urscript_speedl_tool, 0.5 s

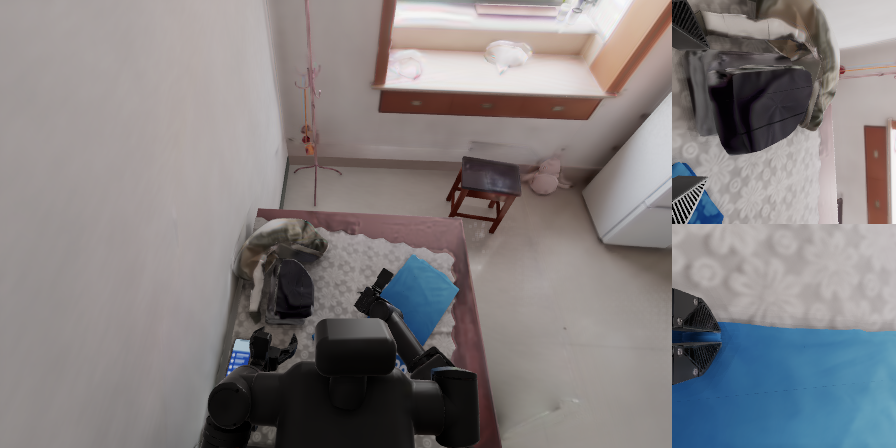R 195 1437 583, 27 90 33, 78 0 -62, 9. L -177 1261 401, 18 56 81, 98 -1 -22, 103. Camera 1466, 1 83 56, 100 -1 0

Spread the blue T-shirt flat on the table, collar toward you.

speedl(in_tool([0.004, 0.000, -0.011, 0.01, 0.01, -0.01]), a=5) # right
rq_move(255) # right
speedl(in_tool([0.000, 0.000, 0.000, 0.00, 0.00, 0.00]), a=5) # left
rq_move(0) # left
